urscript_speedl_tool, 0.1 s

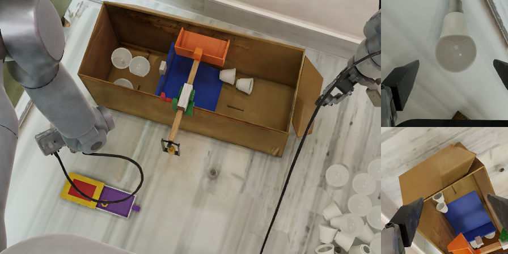R 291 881 357, -19 98 4, -66 -10 -75, 75. L -342 1141 354, -41 87 27, -43 -44 79, 83. Camera 1211, 0 95 30, 100 0 0

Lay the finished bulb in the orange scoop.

speedl(in_tool([0.000, 0.000, 0.000, 0.00, 0.00, 0.00]), a=5) # right
rq_move(65) # right
speedl(in_tool([0.005, -0.003, 0.092, -0.01, 0.01, -0.02]), a=5) # left
rq_move(43) # left
